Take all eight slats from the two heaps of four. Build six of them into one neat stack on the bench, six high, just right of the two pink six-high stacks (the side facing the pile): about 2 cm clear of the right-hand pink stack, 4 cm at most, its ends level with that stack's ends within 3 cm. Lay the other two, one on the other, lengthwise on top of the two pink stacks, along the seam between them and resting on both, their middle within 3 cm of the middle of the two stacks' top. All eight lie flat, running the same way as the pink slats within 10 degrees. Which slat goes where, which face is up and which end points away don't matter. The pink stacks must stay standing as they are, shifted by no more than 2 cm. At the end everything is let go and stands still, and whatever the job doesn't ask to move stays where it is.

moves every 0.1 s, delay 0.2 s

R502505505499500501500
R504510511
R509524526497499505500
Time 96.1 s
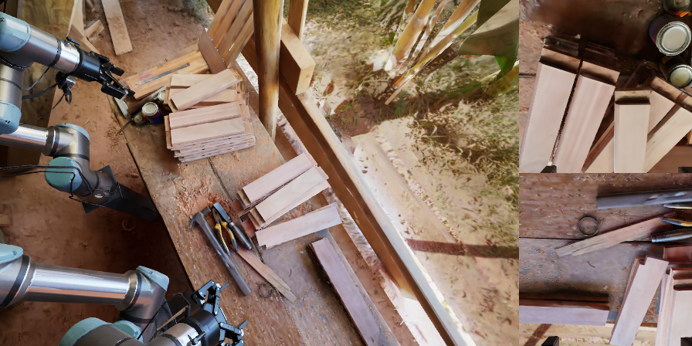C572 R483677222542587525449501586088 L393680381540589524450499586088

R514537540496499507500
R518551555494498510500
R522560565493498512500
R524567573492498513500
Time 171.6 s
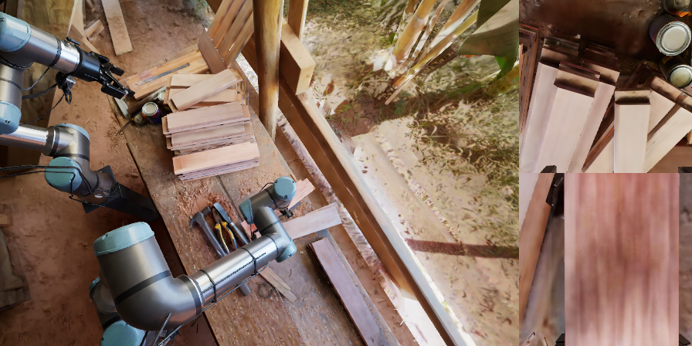C572 R517779300500600500441500580072 L393680381540589524450499586088

R501440501
R498424501
R495414502
R473421508500505500490
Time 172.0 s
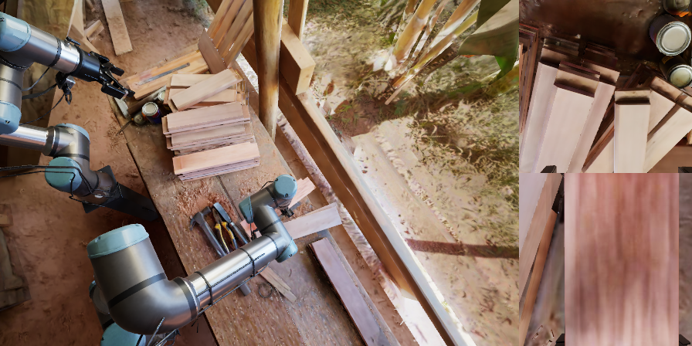C572 R516769300500600500441500580072 L393680381540589524450499586088

R451431514500510500490
R428446521500515500490
R411457526500519500490
R400466528500521500490
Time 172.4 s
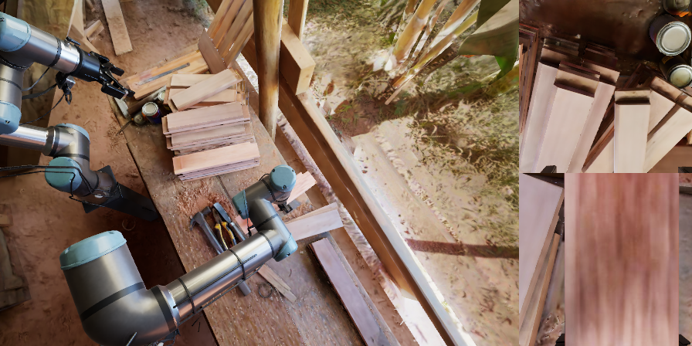C572 R509751302500600500445500583072 L393680381540589524450499586088

R395471529500522500490
R394474531500523500490
R393476533500524499490
R402481547500520499490
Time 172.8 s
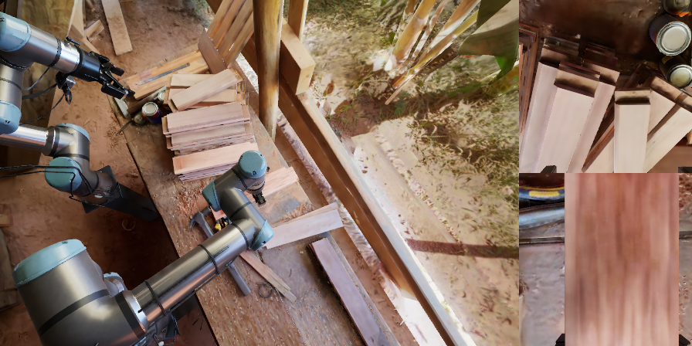C572 R485743309499600500460500592072 L393680381540589524450499586088

R411485561500517499490
R431493574500511500490
R448498585501507500490
R464502575500503500490
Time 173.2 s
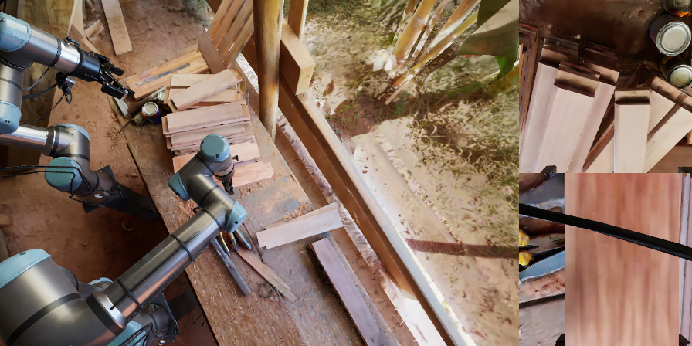C572 R462739321500600500476500597072 L393680381540589524450499586088

R476503564
R485503543
R492502526
R496501514
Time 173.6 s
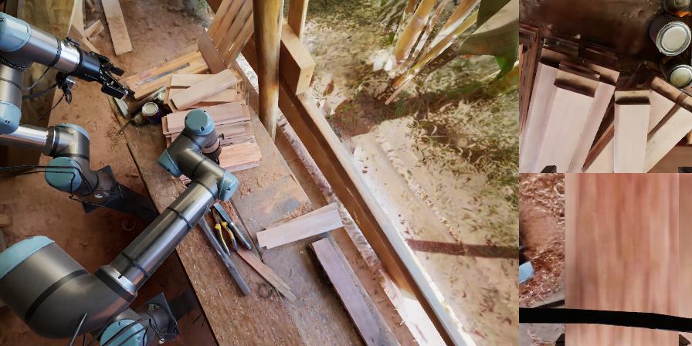C572 R454740339500600500478500598072 L393680381540589524450499586088

R498500507
R500500503
hold
hold
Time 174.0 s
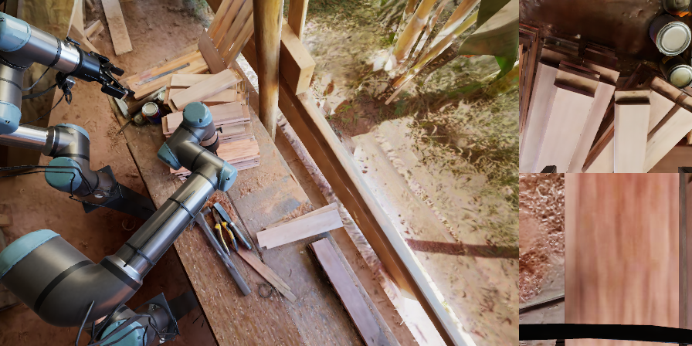C572 R453740342500600500478500598072 L393680381540589524450499586088

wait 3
R499505503
R498510507
R498515508
R498518508
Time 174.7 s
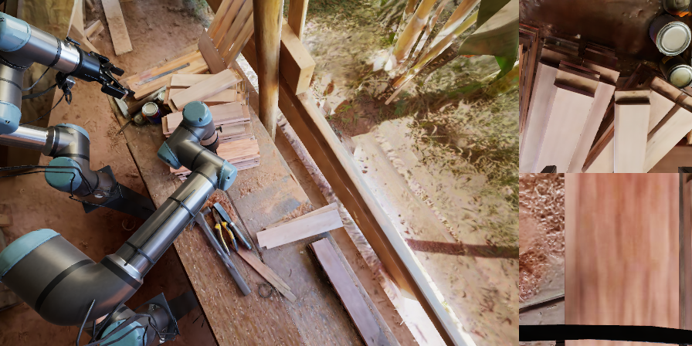C572 R453740343500600500478500598072 L393680381540589524450499586088

R499515506
R499512504
R499508502500500500514
R499505501500500500509
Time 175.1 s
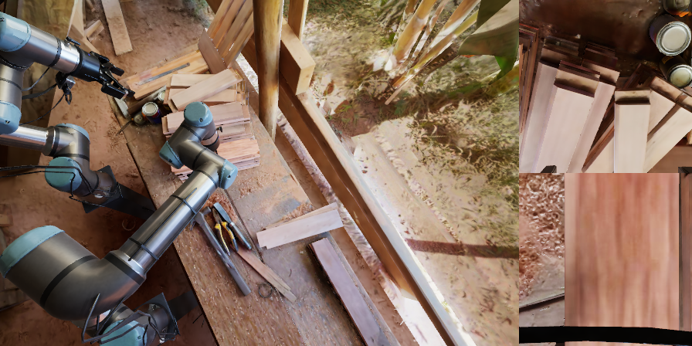C572 R452744344500600500478500598072 L393680381540589524450499586088

R499503500500500500509
R499502500500500500509
R499502500500500500508
hold
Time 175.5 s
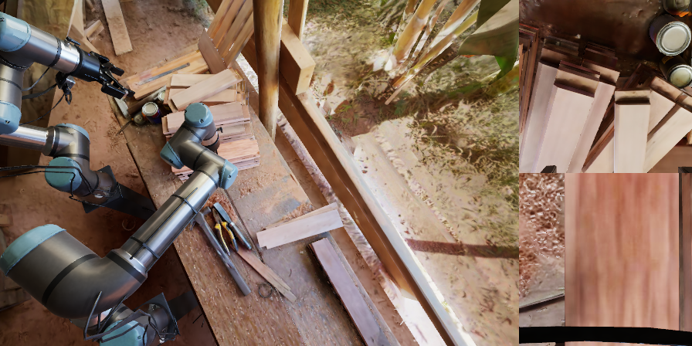C572 R452745345500600500478500598083 L393680381540589524450499586088

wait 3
R500494500
R500488500
R499470499
R499453499
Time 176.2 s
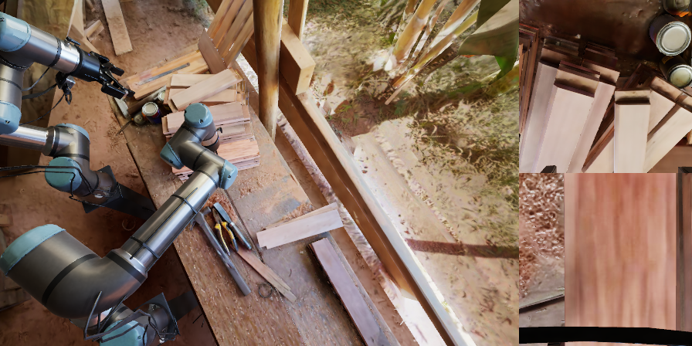C572 R452745344500600500478500598081 L393680381540589524450499586088

R493439492
R488432485
R480433475
R473437467
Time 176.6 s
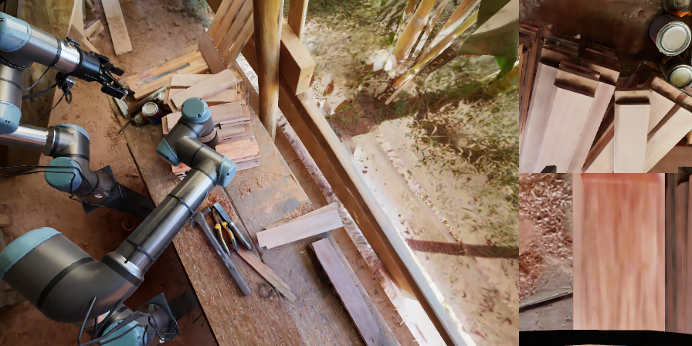C572 R451735344500600499478501598081 L393680381540589524450499586088

R475449469
R477460472
R484474481
R490484488
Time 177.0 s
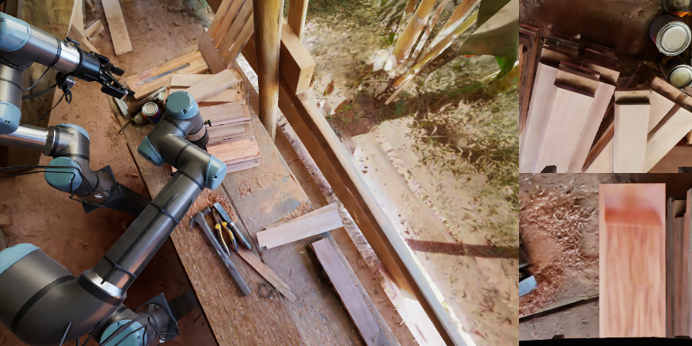C572 R446721337500600500478500598081 L393680381540589524450499586088

R495491493
R497495496
R499497498
R499498499
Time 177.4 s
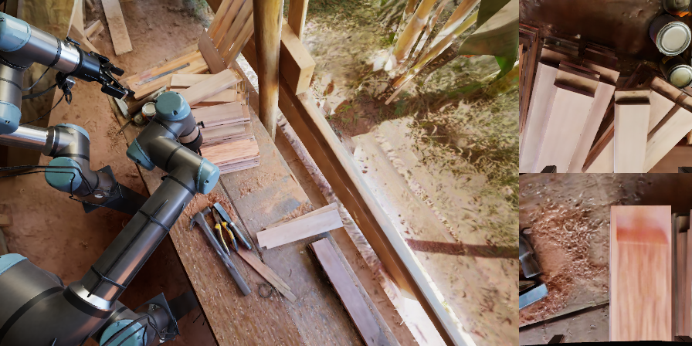C572 R443717334500600500478500598081 L393680381540589524450499586088

hold
hold
hold
hold
